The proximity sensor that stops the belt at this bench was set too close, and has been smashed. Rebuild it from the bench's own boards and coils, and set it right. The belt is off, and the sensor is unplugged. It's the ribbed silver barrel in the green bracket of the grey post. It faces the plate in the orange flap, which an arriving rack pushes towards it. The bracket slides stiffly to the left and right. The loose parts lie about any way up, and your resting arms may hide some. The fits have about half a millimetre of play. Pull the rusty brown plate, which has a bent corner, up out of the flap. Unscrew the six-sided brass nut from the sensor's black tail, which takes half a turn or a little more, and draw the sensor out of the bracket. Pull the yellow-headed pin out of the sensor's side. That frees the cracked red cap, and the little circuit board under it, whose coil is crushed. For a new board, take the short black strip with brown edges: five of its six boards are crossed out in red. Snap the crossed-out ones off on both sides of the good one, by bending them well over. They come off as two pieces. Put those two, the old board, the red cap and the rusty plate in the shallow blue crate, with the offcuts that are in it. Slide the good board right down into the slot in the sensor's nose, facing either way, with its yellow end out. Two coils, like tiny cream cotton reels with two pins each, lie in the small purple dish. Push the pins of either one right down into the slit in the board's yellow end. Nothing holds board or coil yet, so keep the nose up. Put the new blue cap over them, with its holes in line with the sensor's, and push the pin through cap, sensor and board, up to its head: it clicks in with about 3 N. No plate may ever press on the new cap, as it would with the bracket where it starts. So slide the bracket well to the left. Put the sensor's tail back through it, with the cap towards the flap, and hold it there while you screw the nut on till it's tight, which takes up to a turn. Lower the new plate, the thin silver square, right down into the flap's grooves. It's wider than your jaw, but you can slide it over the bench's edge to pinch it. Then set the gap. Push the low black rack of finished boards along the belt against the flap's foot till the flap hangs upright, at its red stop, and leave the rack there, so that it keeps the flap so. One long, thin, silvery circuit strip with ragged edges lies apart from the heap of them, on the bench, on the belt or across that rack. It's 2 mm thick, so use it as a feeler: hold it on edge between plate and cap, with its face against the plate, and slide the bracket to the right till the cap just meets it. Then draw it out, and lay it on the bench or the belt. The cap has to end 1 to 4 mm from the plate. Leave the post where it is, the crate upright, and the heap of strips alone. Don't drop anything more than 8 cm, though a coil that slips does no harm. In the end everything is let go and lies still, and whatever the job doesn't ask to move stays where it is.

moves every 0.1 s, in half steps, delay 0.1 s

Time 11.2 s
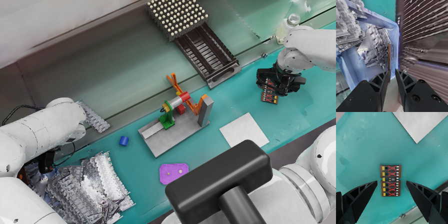C569 R593759372500600500403500523069e625638326 L395746304433569472437428471021e430635279

L512534500
L514532503
L516532504
L516532504
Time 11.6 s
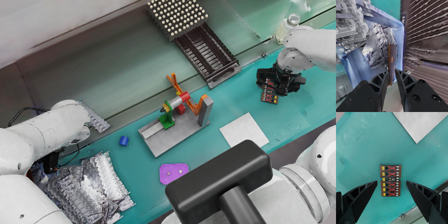C569 R593759372500600500403500523069e625638326 L397751305433569472437427472021e432640281

L515534502
L513536501
L509524500
L505510498
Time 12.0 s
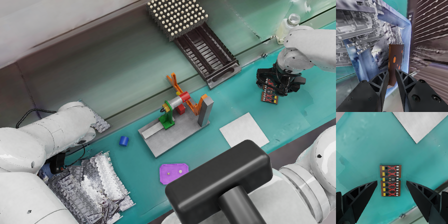C569 R593759372500600500403500523069e625638326 L399757306433569472437427472021e434644282

hold
hold
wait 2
R501506498
R501512498
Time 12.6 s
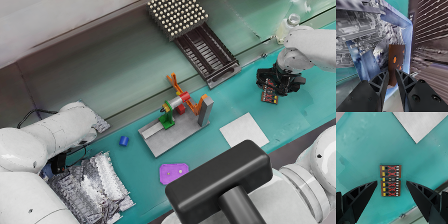C569 R593760372499600500403499523069e625638326 L399757306433569472437428472021e435645283

R504514497
R503512499
R503512499
R501510498
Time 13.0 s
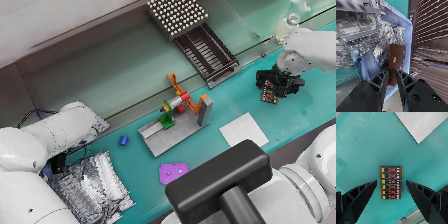C569 R593762372499600500403499523069e624639327 L399757306433569472437428472021e435645283

R503508499501498498500
R503508499
R502510501
R502510501
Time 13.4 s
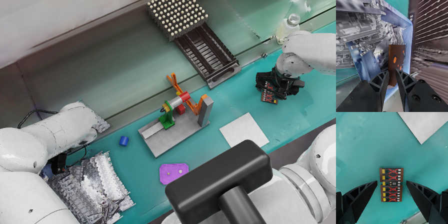C569 R593764371500600500403500523069e624639327 L399757306433569472437428472021e435645283

R502508501
R500508500
R499508502
R500510500
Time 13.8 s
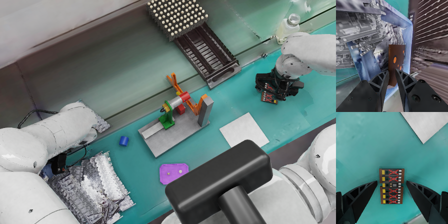C569 R593765371500600500403500522069e623640328 L399757306433569472437428472021e435645283

R502506501
R502506501
R501508503
R500506500
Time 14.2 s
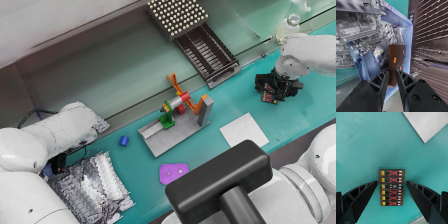C569 R593767371500600500403500522069e622640329 L399757306433569472437428472021e435645283

R502504501500500500461
R500502500500500500461
R502502501500500500475
R500500500500500500489
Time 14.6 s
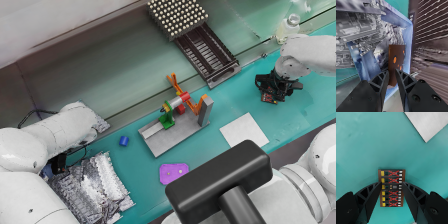C569 R593767371500600500403500523042e623640328 L399757306433569472437428472021e435644283

R500500500500500500489
R500500500500500500489
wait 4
R500480500 L513484505
R500460500 L528468511
R479428500500506504490 L545436518505494487540
R460404494496510507490 L555412521509488475540
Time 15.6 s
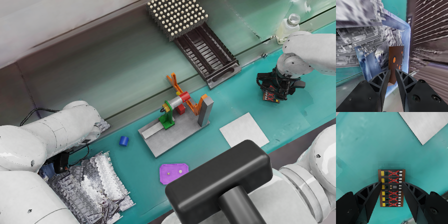C569 R593760370500600499403500524042e626638325 L405752306436571471435430472034e433638281

R432392487493516512490 L549386523512480470537
R416392483491520516490 L553380520512478466517
R409392482492520518490 L553376520514478467507
R411392483493520517490 L554374518514478467500e479402443
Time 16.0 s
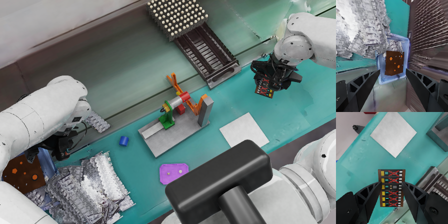C569 R578738366490599492407494537042e631636319 L417730308459585468426448457071e427621274

R412392481491522516490 L554376518515478465500e486410442
R410392480491520516490 L552374522516478468500
R404402479491520516490 L555376521514478467500
R397410475490520515490 L557378520515476465500
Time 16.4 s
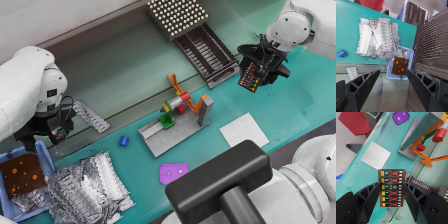C569 R560717361478597487416488553042e631634319 L430707311487595471424472442071e424606263

R386426471488520514490 L560394528512466461500
R379438470488518514490 L563410535509458459500e510460478
R377446466486516513490 L562432541505452462500e515470494
R375448465484518512490 L556444544503450465500
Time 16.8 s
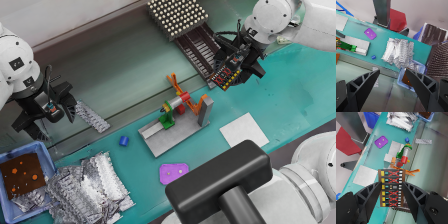C569 R536704354466592482427486567042e625631326 L444689316523595478439496421071e423600257

R373452464485518510490 L559452546502448467500
R376454464485516510490 L560452549503448470500
R374466463483516511490 L560456549505446471500
R372476464483516511490 L556460547504444472500
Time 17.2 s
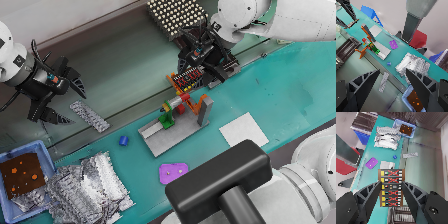C569 R511695347455586476439490578042e612628337 L456680326549587493475507403071e422600254

R370490463481516510490 L544484531501446473500
R368496462481516510490 L533504518500446470500
R390502467484514507490 L523522504497444469500
R411500471487510507490 L520528497497446469500
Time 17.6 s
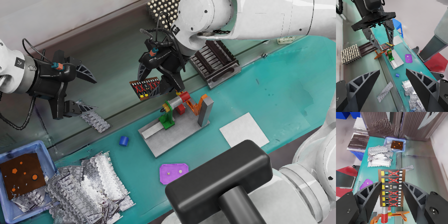C569 R486694340446579471449497586042e598629345 L464680332563575517517507402071e418603246

R437500481491508504490 L516526495497456473500
R457500488495504502490 L514520496498464478500e477544451
R478500495 L509512500499474486500e484536464
R492500498 L507506499500484488500
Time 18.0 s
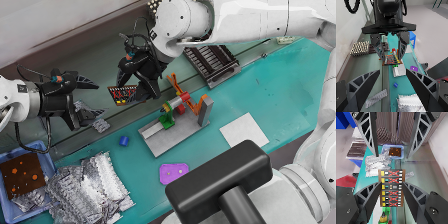C569 R476694337444577470452500588042e590631347 L466685331567566533544501410071e414609237

L504500500499492493500
hold
hold
hold
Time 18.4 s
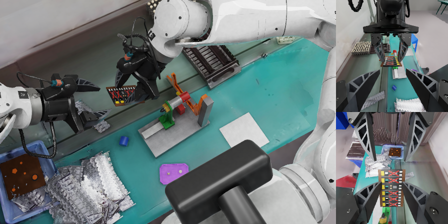C569 R476694337444577470452500588042e589631347 L467685331568565535547500412071e413611236

hold
L512506511
L520512518503500499500
L524514515
L519514511
L516512509
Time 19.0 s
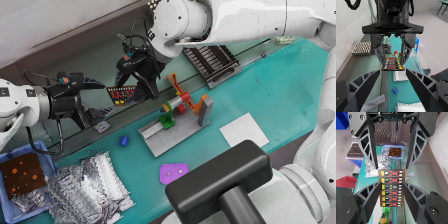C569 R476694337444577470453500588042e589631347 L470687334568564536547500412071e413612239

L512508507
L511506506
L511506506
L511506506
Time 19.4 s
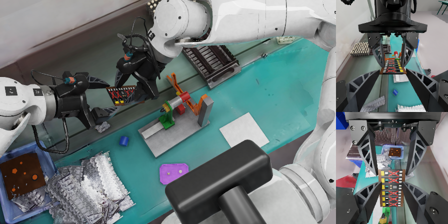C569 R476694337444577470453500588042e589631348 L472689335568564536547500412071e413612241

L511506506
L509504505e499508502
L505502503502500501468e498508499
L500500500502498501468
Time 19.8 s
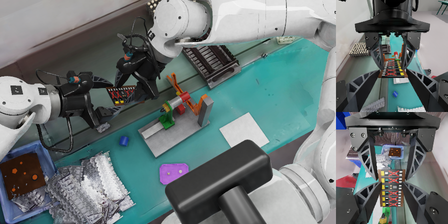C569 R476694337444577470453500588042e589631348 L474690336568564536547501412059e413613242

L500500500500500500481
L500500500500500500484
L499500502500500500484
L500500500500500500484
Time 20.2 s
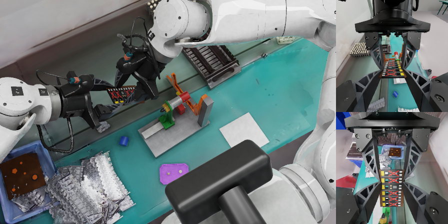C569 R476694337444577470453500588042e590632347 L474690336568564537547501412056e413614241

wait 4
R500500500494500511490 L498500499507500488490
R500500500489500519490 L498500499513500477490
R501504498487500523490 L497504496513500473490
R501504498487500523490 L497504496514500471490
R501506498487502520490 L499504497514500471490
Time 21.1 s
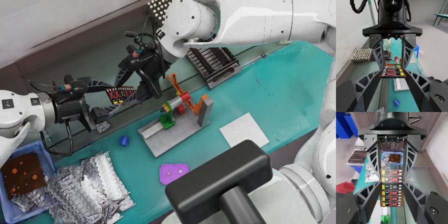C569 R476693337432564464452499588042e595636346 L473690336578547542547501412056e411620240

R500506500487502520490 L498506499513500473490
R500506500487500523490 L498506499513500473490
R502506501487500523490 L499504497514500471490e497550501
R503506499487500520490 L501506498514500471490e498554504
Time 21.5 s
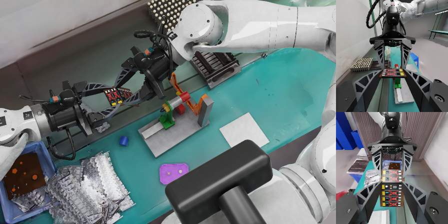C569 R475693336423549459452499588042e598641344 L473690336585526546547501412056e410628240

R502506501487502520490 L501506498514498471490
R502508501487502520490 L501508498513500473490
R502508501487500520490 L499510497513500473490
R502506501491500511490 L488510493507500483490
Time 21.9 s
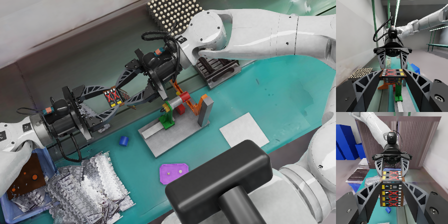C569 R475694336417532455452499588042e600645343 L472690335588503548548501412056e411636242

R502506501 L478510486501500494490
L483500493
L492500498e500510491
Le501510494
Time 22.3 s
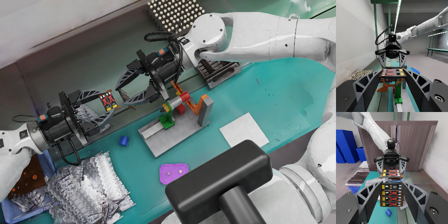C569 R475694336416531455453500588042e600646343 L470691334588500548548500412056e411639242

hold
hold
hold
hold
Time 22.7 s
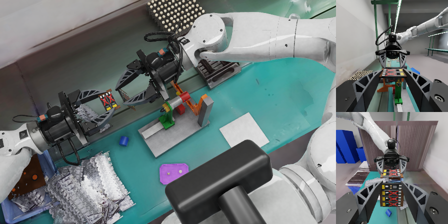C569 R475694336416530455453500588042e600646343 L470691334588500548548500412056e411640241

L493506505485500498490
L484512507469498499490
L474516513448494499490
L466520516433494497490
L463518518430494498490
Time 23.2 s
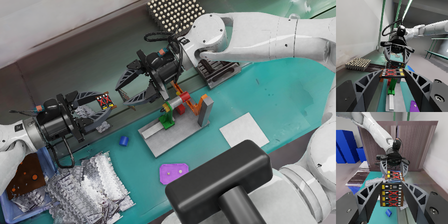C569 R475694336416530455453500588042e600646343 L465696335587517547550467420056e411637242

L462518520431492501490e503482520
L462522515430488507490e501482514
L459526516432482511490
L460532515438476521490
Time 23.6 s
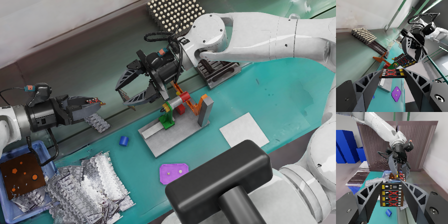C569 R475694336416530455453500588042e600646343 L456703337581543539558433453056e411632245

L458538509442472530490
L454540497447470535490
L448544490449468538490
L438550480454464541490
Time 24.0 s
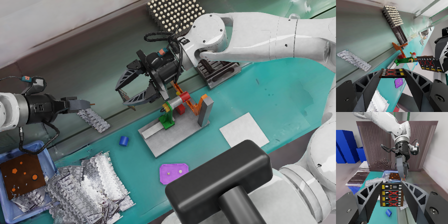C569 R475694336416530455453500588042e600646343 L445714337558576531580440498056e412626247

L430554473458464543490
L417560461462462543490
L410564455468460546490
L407564449479462539490
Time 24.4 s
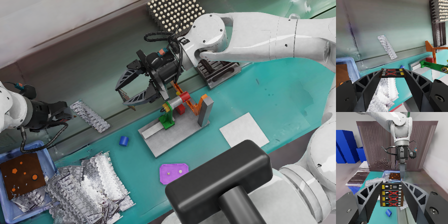C569 R475694336416530455453500588042e600646343 L427726330522596519589473537056e413622249

L408562447487466532490
L403562444495468525490
L405564441502472522490e485538453
L401564436505472521490e484546446
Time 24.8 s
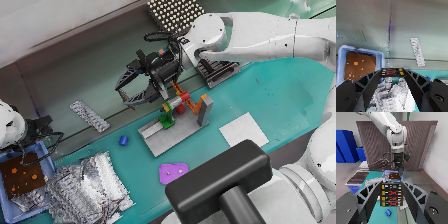C569 R475694336416530455453500588042e600646343 L407738320497598518582492556056e412624246

L406566434506470519490
L403566435506472519490
L401568434506472519490
L438564455502482513490
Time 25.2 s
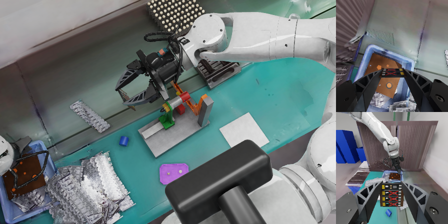C569 R475694336416530455453500588042e600646343 L387750309479595522569498572056e410632239

L478562474500494504490e502540505
L498536495499500502514e502528505
L501516494498498499514
L502502501500500500511
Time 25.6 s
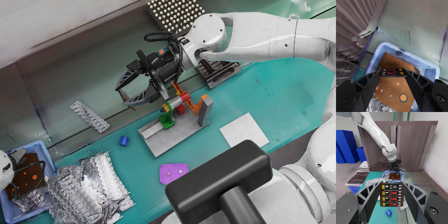C569 R475694336416530455453500588042e600646343 L384758306477595521567500574068e410636239

hold
hold
hold
hold
